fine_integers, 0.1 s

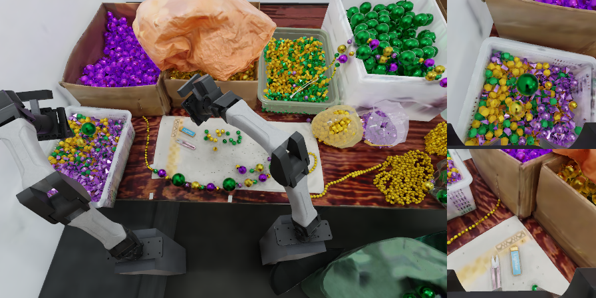R 435 41 174, 51 53 -68, 73 -69 0, 44. L 367 503 221, 56 -1 -83, 0 -100 2, 51. Camera -124 -19 958, 46 -3 -89, -10 -100 -2
43461,4094,17402,-24035,-10363,-10566,4355,36687,50279,22108,29916,148,9108,5060

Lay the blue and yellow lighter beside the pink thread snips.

42114,-388,16531,-25354,-9397,-10104,4316,36687,50279,22108,29921,141,9138,5036
